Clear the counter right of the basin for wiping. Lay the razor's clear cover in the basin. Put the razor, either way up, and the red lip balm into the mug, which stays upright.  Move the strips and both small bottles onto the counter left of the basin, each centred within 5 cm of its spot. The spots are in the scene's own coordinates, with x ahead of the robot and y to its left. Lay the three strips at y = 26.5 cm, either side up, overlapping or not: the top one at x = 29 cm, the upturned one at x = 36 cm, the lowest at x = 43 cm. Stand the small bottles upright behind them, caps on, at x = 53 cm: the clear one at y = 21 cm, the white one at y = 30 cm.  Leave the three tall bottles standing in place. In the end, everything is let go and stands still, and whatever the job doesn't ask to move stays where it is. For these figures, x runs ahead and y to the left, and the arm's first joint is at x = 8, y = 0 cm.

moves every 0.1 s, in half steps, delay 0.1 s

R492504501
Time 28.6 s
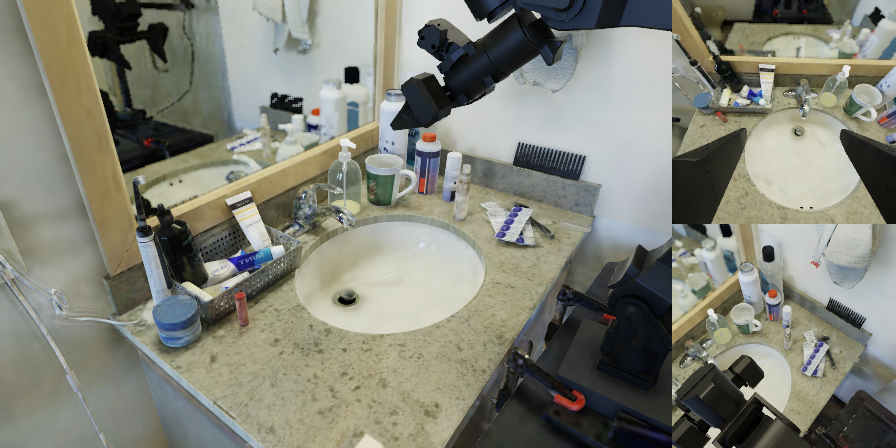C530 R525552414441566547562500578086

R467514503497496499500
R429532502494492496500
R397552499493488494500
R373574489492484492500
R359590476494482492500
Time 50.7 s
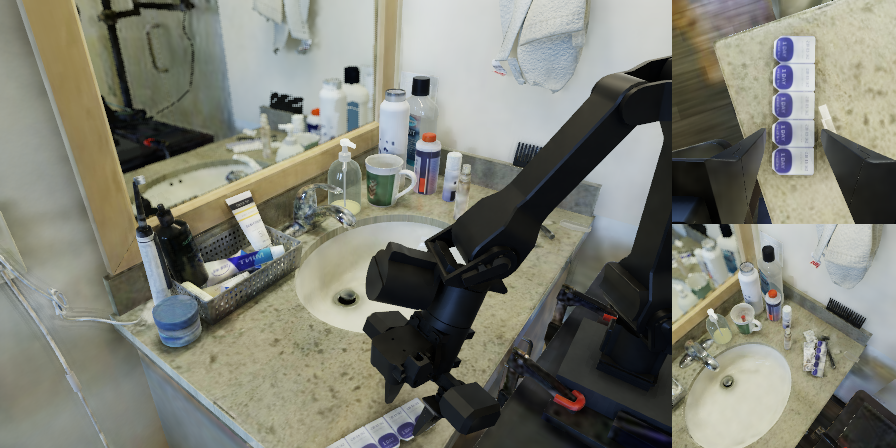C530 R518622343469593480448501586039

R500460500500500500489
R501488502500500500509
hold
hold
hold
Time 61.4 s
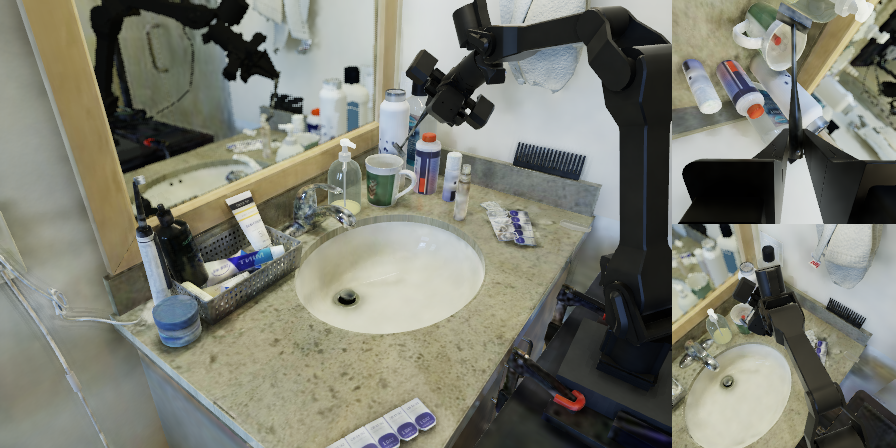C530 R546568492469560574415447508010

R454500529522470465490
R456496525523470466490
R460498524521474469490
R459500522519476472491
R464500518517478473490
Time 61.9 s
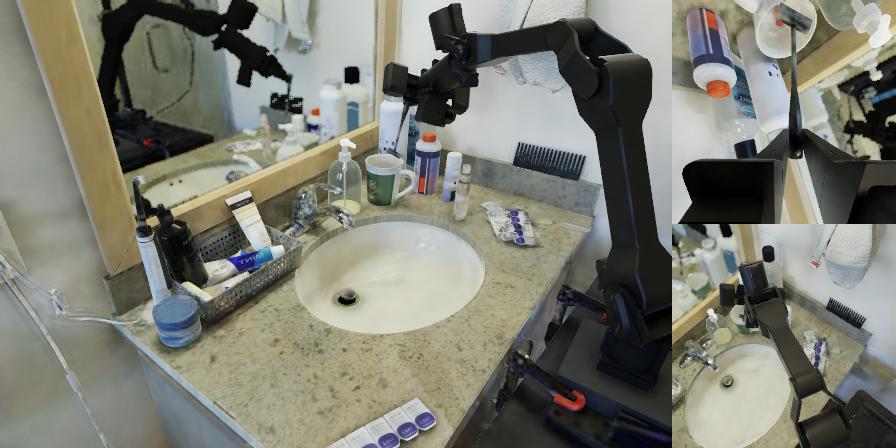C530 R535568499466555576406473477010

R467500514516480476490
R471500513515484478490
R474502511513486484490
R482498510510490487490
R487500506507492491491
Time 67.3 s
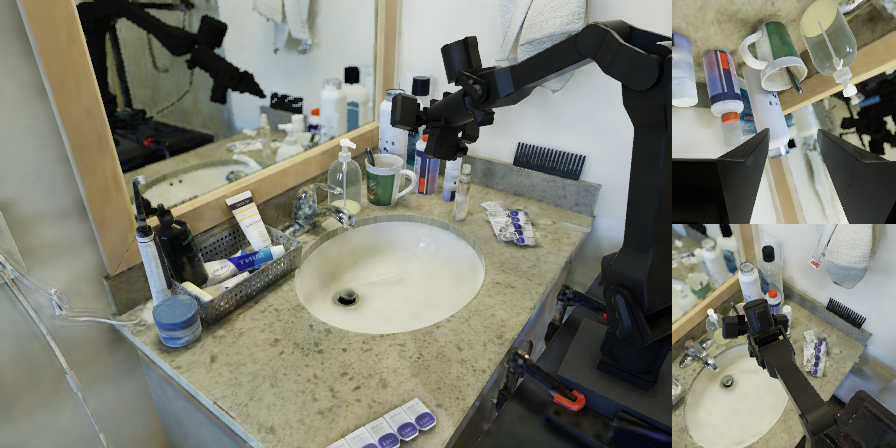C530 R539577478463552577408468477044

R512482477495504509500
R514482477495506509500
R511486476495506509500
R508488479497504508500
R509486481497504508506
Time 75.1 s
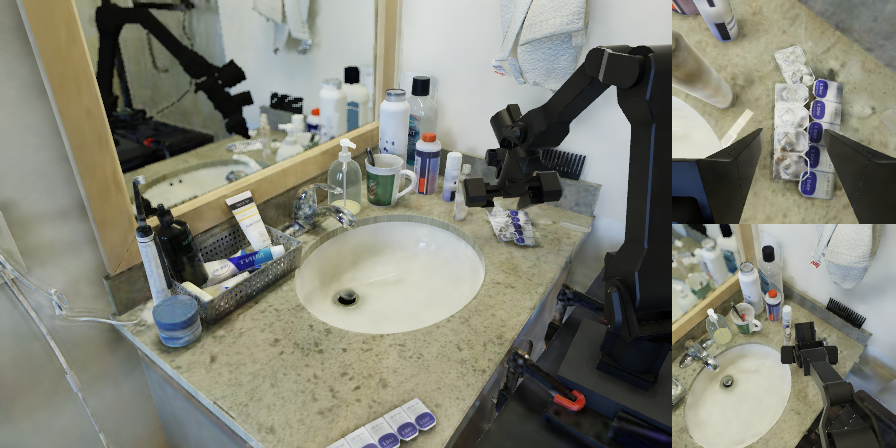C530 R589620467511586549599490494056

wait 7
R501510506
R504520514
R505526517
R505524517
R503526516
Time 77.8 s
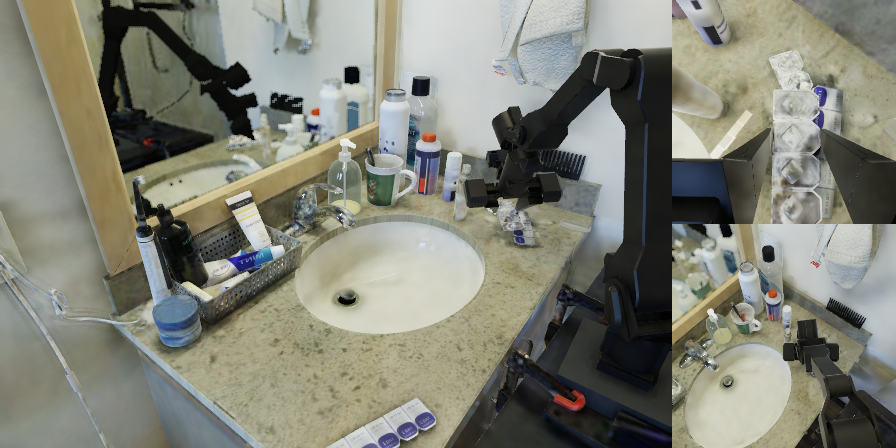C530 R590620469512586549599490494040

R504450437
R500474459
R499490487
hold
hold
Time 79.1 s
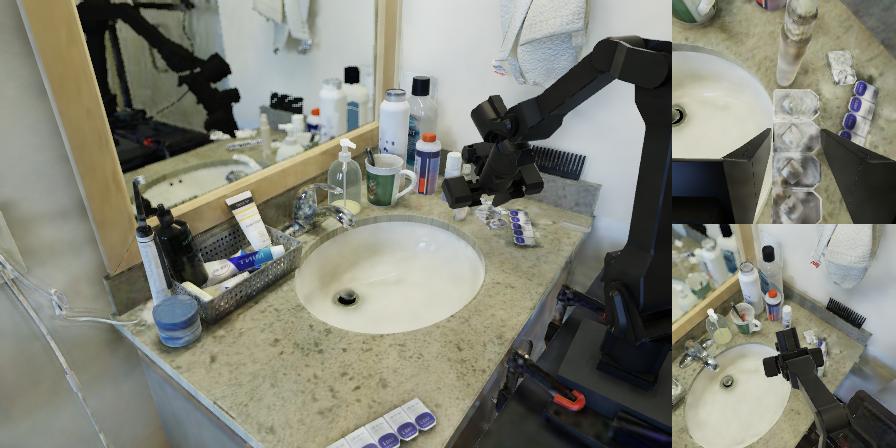C530 R569613456497587549597491522040

R324518419496428500490
R322518396494422501490
R327518370494418502490
R335516349496416502490
R353518330496416502490
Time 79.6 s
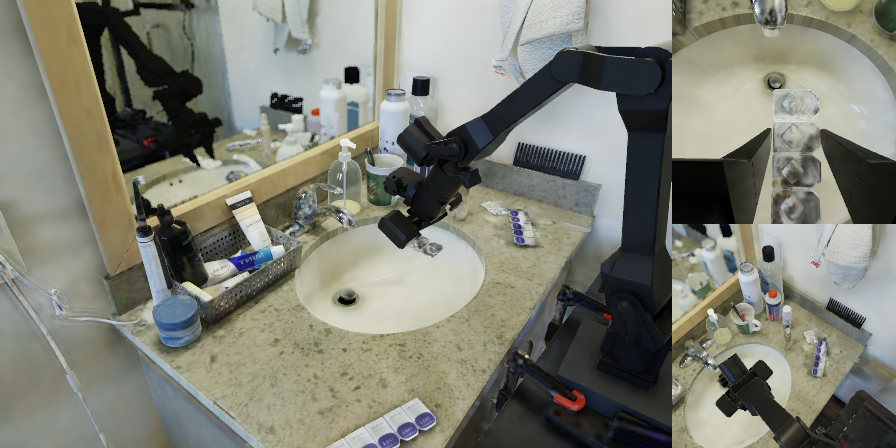C530 R526618432468589533563495577040

R373516315496416502490
R396514308497418503490
R421516305496422502490
R444514313498426501490
R465512321499432503490
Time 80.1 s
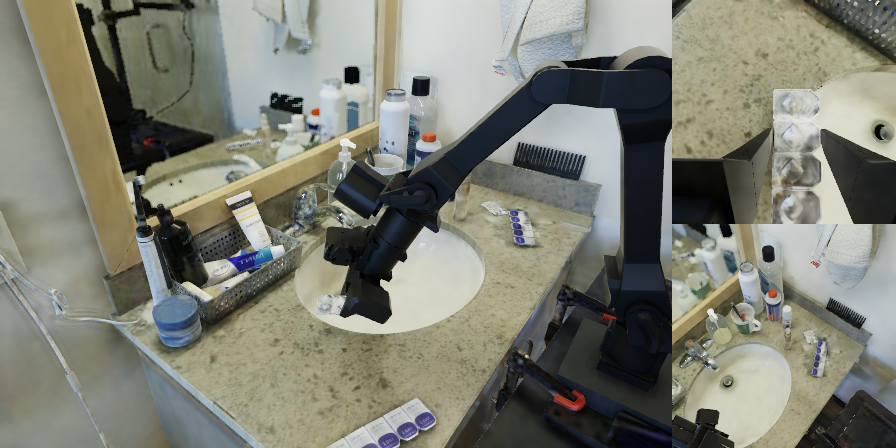C530 R498622381453588497491499600040

R482508338497438503490
R495508361496448502490
R504506387498458501490
R505504420498470501490
R505502452498482501490
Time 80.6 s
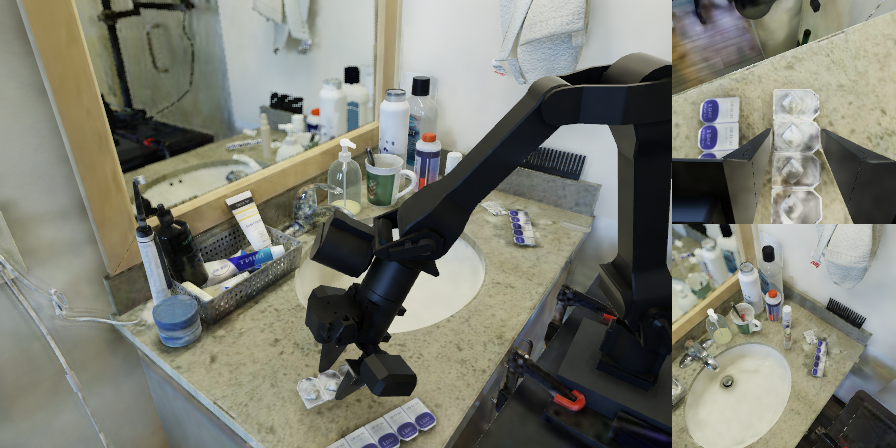C530 R496623351457587477453500588040

R503502481498492501490
hold
hold
hold
hold
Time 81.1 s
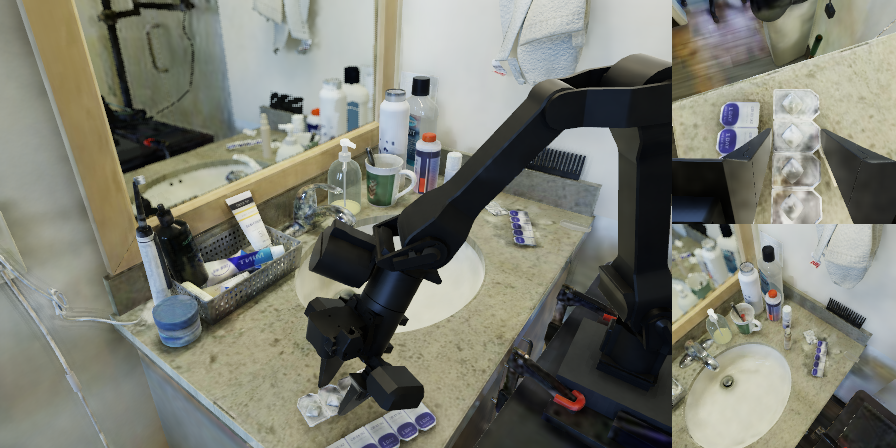C530 R496623347457587474448500586040

R500512500
R500524500
R500532500
R500522500
R500514500
R498512501
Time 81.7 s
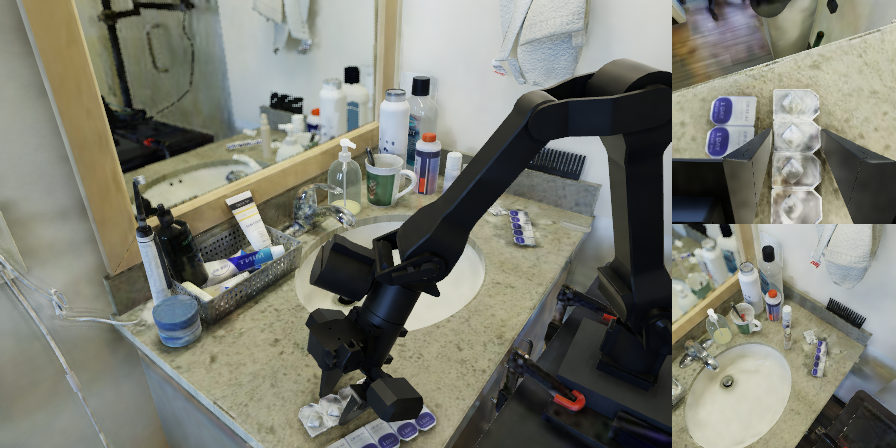C530 R496628347458587474448501586040

R500510500502500499514
R500504500502500499512
R498500501500500500508
hold
hold
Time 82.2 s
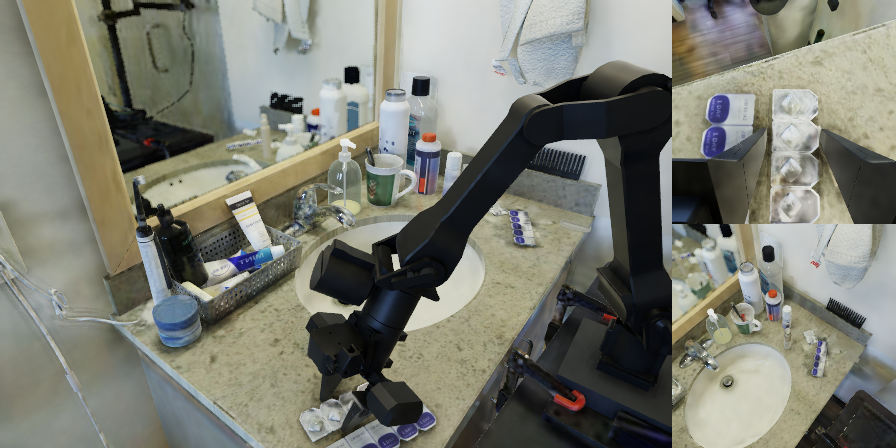C530 R496630347458587474448501586051

hold
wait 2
R506476499
R512452502
R538430503
R560418507
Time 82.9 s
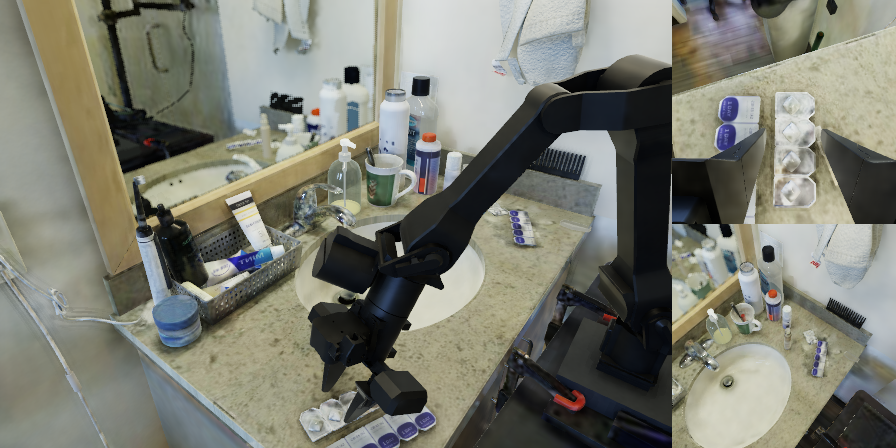C530 R498623347458587474448501586051

R577420508500500500505
R582426508500500500505
R585428509
R586428509
R552458504
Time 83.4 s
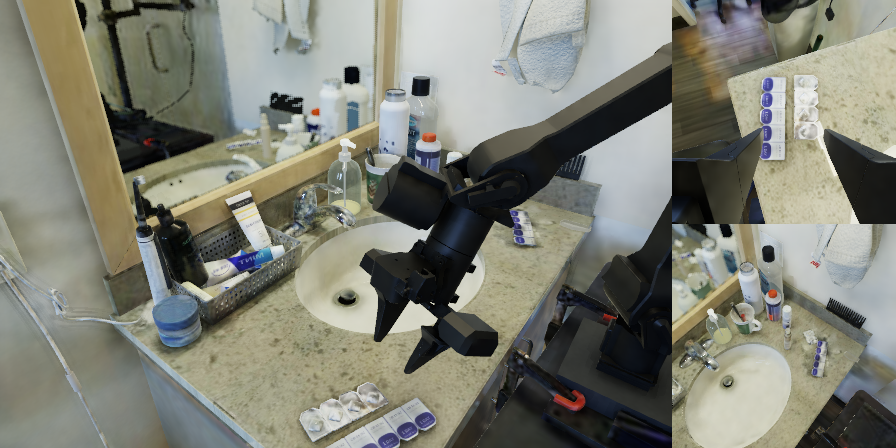C530 R517603349457587474448500586056

R518488501
hold
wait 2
R498500505500504500500
R493502520501512497500
R486502543500520496500
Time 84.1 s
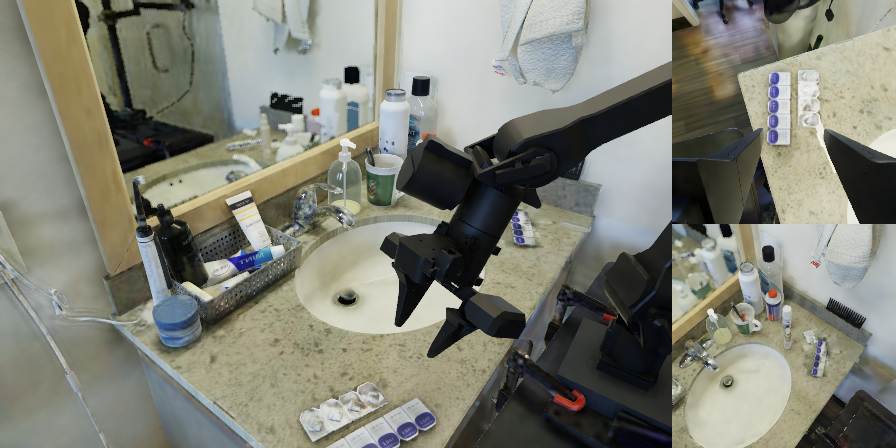C530 R520600351457587475450500587056

R482502569499532494500
R482504590497544493500
R483506612497552493500
R491508630496560491500
R501510645496566491500
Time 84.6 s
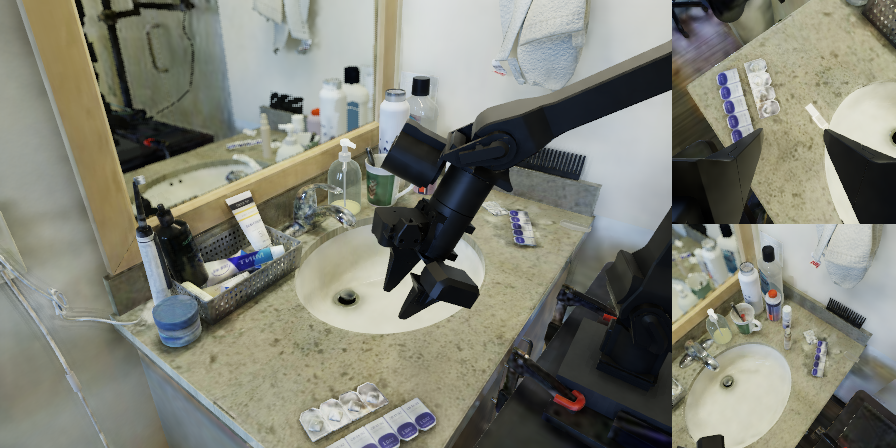C530 R517601375456589491487504599056

R519512660495572489500
R536514670495576489500
R555518674495580489500
R580520675494582492500
R601524670494584492500
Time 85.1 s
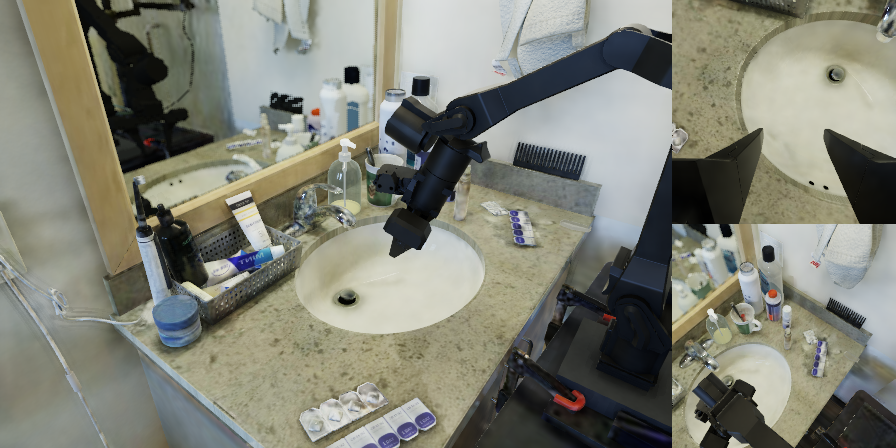C530 R528605417467593514552506585056

R619524660495584493500
R634526645493582494500
R649526628493578494500
R656526609493574494500
R655528588496570495500
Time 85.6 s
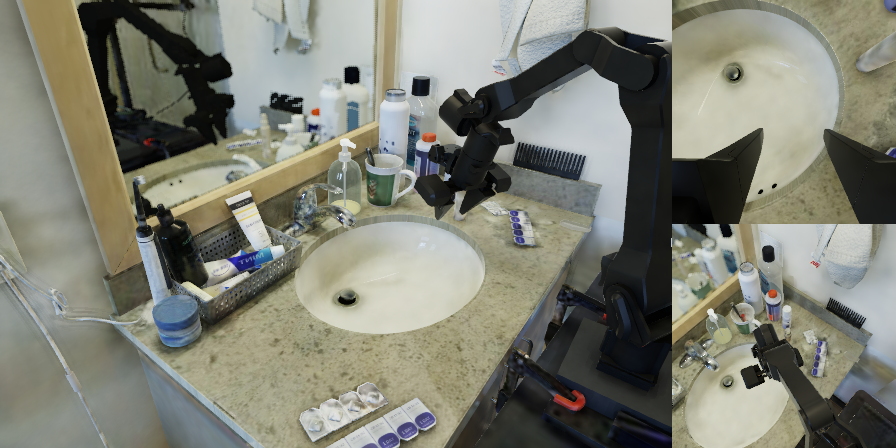C530 R562612451488596525595504531056

R651526568496564495500
R637524550497556497500
R620518536497548497500
R601520522497538497500
R575514511497528499500
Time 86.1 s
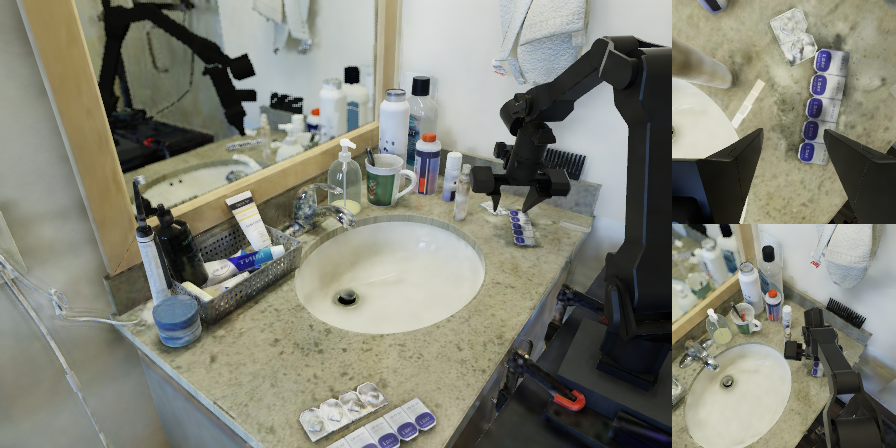C530 R592618462502597525599501487056

R544508507500516500500
R517502504500508500500
hold
hold
hold
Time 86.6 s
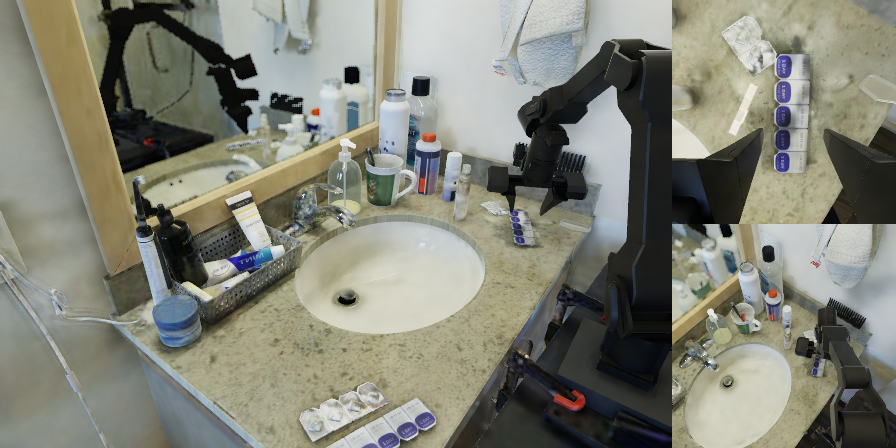C530 R599619464505597523597501477056

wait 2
R500512504
R501522506
R501530506
R503530507
R503530507
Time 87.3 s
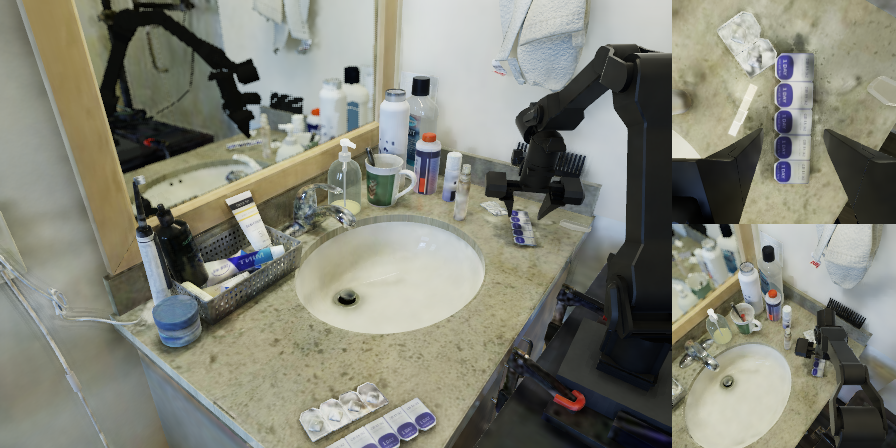C530 R599624465505597523597501477056

R503530507
R501526506
R500518504
R501514502
R501506502500500500475
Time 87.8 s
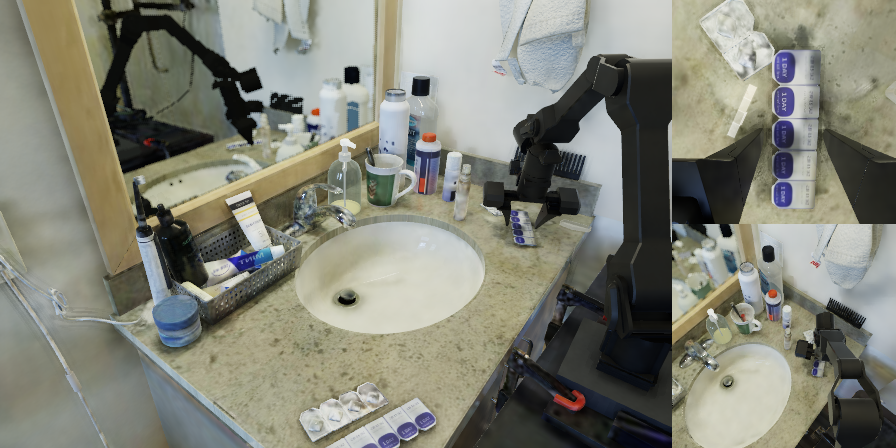C530 R600630466505597523597501477056

R500504500500500500475
R499502498500500500488
R499500498500500500491
R499502498498500501491
R500500500500500500491
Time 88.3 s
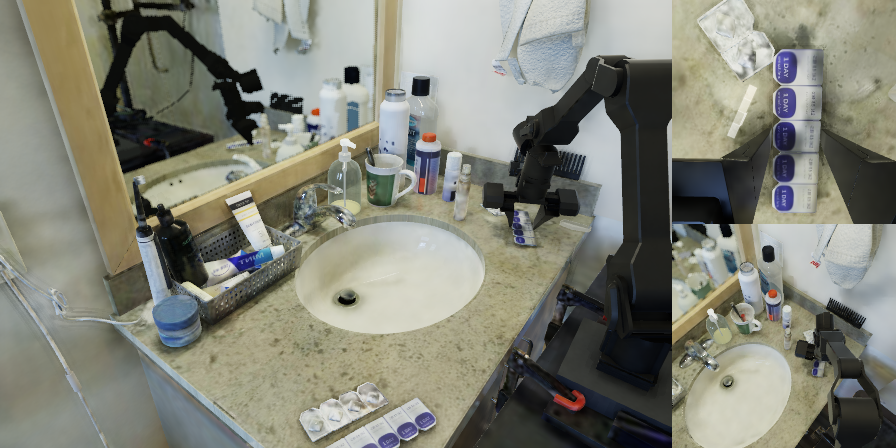C530 R600630466505597524597501477041

R501478493
R500456485
R500436470
R499430457
R496434441
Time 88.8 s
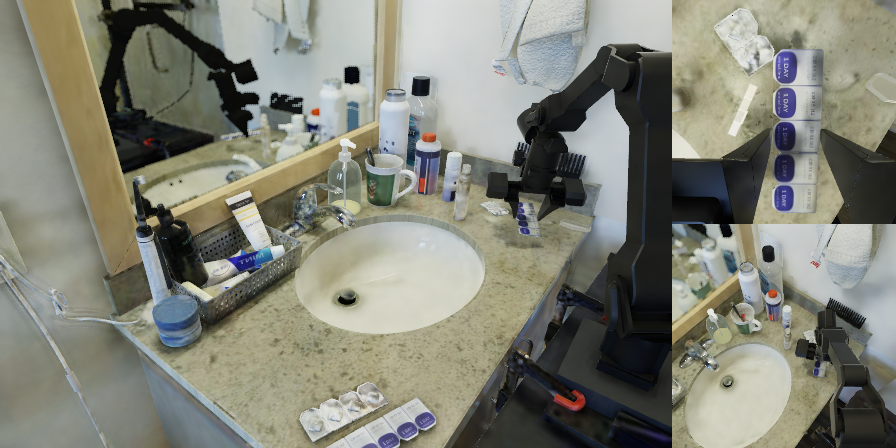C530 R600621462505597524597501477041

R498438435
R499446431
R498446429
R499468457
R500490485
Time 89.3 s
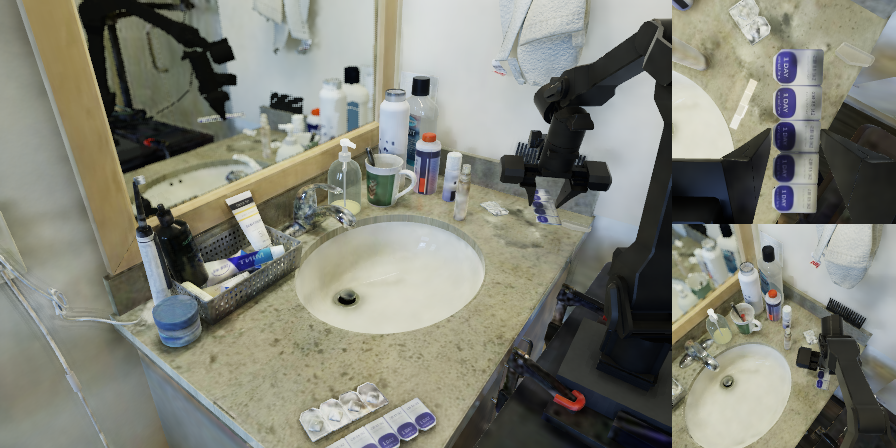C530 R599605446505597524597501477041

hold
hold
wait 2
R494500502498498501490
R478502505497490499490
R453504507499478498490
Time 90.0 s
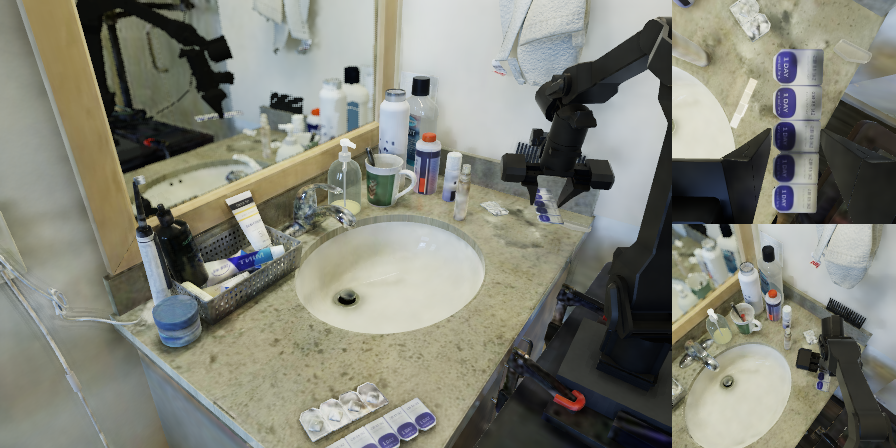C530 R598606447505597523598501479040

R426506510500466500490
R403508507500456500490
R384510504499448498490
R365514495497438499490
R351514482497432499490
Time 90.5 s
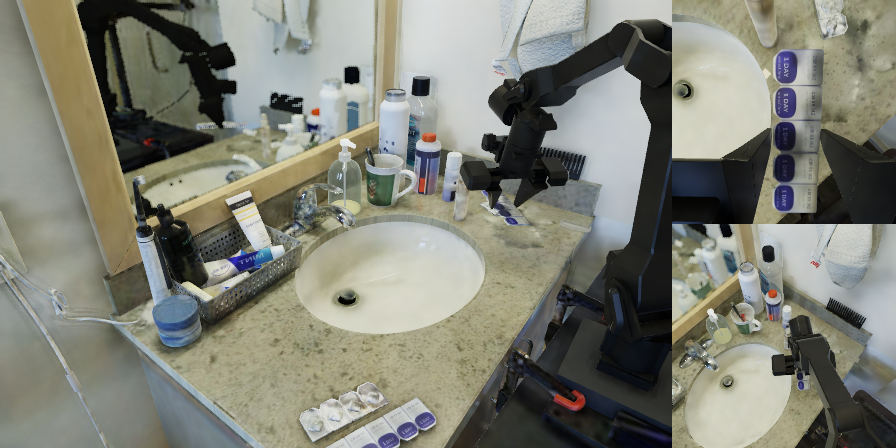C530 R576608448497597523599500513040

R337516466500428500490
R331518446499424498490
R328518428502420499490
R330520408500416500490
R336520388500416500490
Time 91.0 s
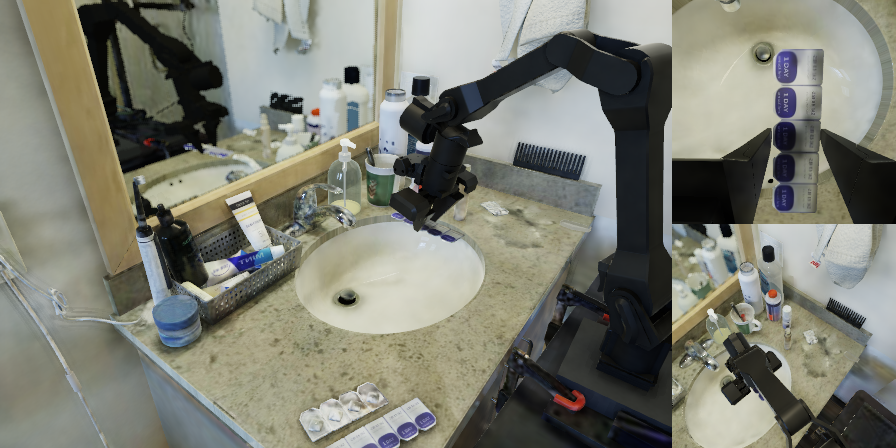C530 R535612435484598515570500571040

R346520370500418500490
R363522359502420499490
R381522349503420501490
R398522344501424502490
R418522344500430500490
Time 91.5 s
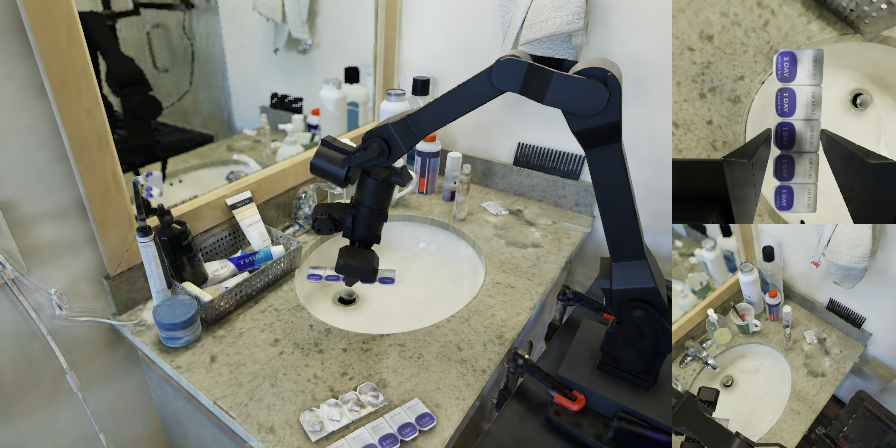C530 R501618401478598501506500600040

R434518352501436502490
R452516364501442502490
R468518381501452502490
R478514403501462502490
R486510428500472500490
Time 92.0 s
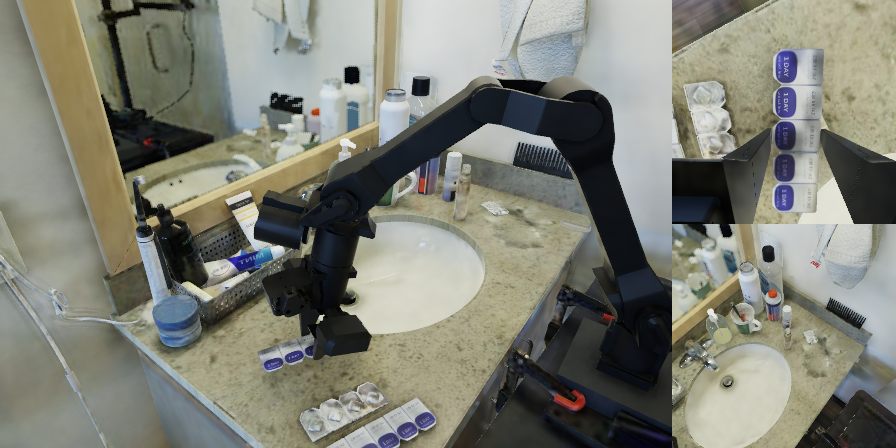C530 R487623365479597489455500589040

R493506459500484500490
R497502484498494501490
hold
hold
hold
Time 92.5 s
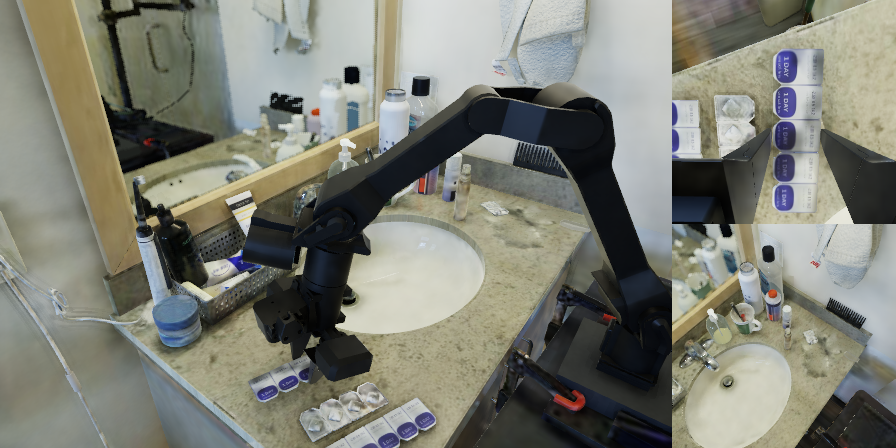C530 R487624360480597487449501586040

hold
R500512500
R500524500
R498528501
R500522500
R498516501
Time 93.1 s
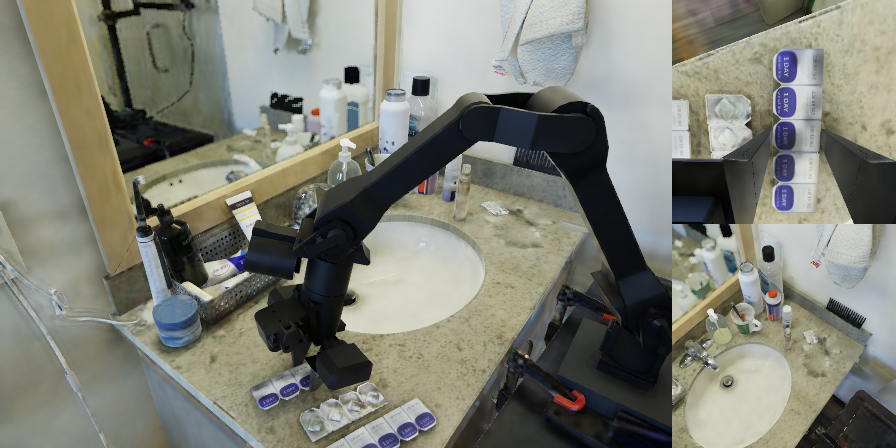C530 R487628360480597487449501586040

R500514500
R501508502502500499514
R500502500502498499512
R498500501500498500507
hold
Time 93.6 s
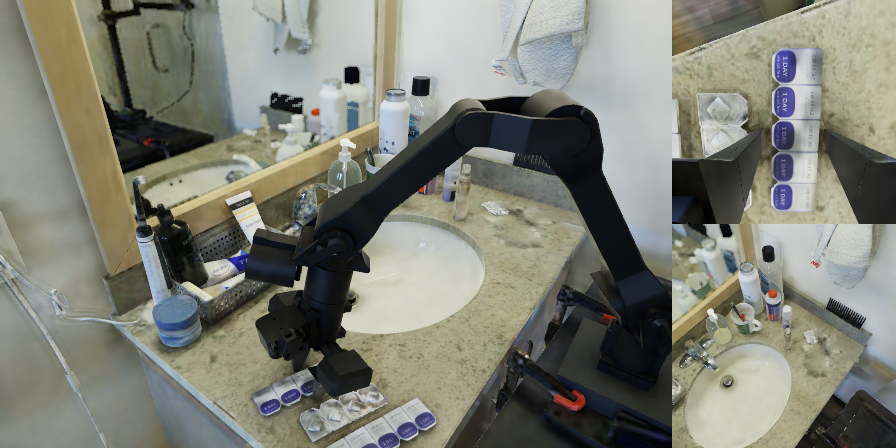C530 R487630360480597488448500585049

hold
hold
hold
R500476500
R500452500
R500436500501500502505
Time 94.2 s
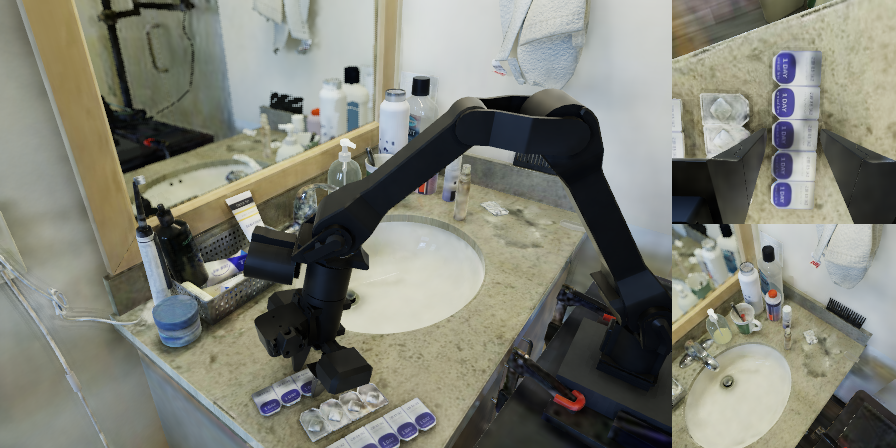C530 R487628360481597487448501585050

R502434499501500502505
R502462499
R500488500
hold
hold
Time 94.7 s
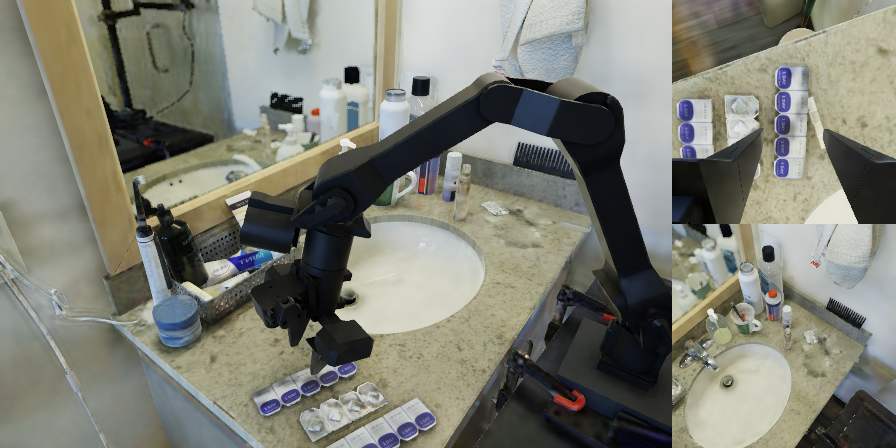C530 R487618360480597488448500585055

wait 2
R501500508500504500500
R499496538499514503500
R502494575501528506500
R508490614502542510500
R519488644502554514500
R533484669503562516500
